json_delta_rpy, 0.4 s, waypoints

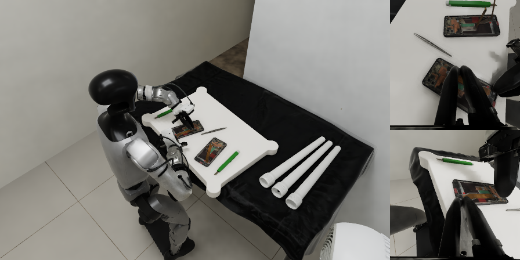R 230 63 56, 48 79 -38, 87 -38 31, 0. L 322 54 81, 22 -67 -71, -96 -30 -2, 0. Camera -189 -674 1015, 40 55 -73, 81 -59 0

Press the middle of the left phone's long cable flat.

{"right": {"position": {"x": 0.3, "y": -2.5, "z": -2.9}, "rotation": {"roll": -1.3, "pitch": 0.7, "yaw": -0.4}}, "left": {"position": {"x": -13.0, "y": 15.1, "z": -2.8}, "rotation": {"roll": 1.5, "pitch": 0.9, "yaw": -8.0}}}
